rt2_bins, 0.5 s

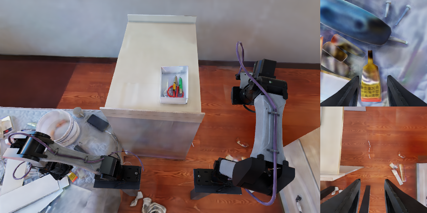R 275 -279 463, 48 -1 -88, -1 -100 1, 32. L 37 568 15, 5 4 -100, 80 -60 2, 36. Camera -163 28 1071, 53 2 -85, 4 -100 0

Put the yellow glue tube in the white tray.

0 128 128 128 128 128 128 163 129 128 120 128 128 128 150
